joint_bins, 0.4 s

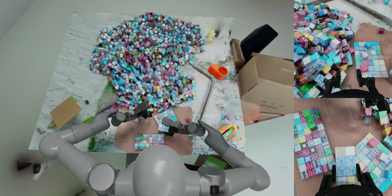R joints 17 59 -45 -125 25 46 35, 292 -78 93, 14 56 -82, 97 -25 0, 40. L joints -74 56 109 -111 -68 9 -1, 410 36 125, 41 -71 -57, -87 -49 -1, 35. Camera 77 45 1252, 35 1 -94, 3 -100 0

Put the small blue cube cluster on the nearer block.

137 114 104 124 107 130 135 0 128 128 128 128 128 128 128 126
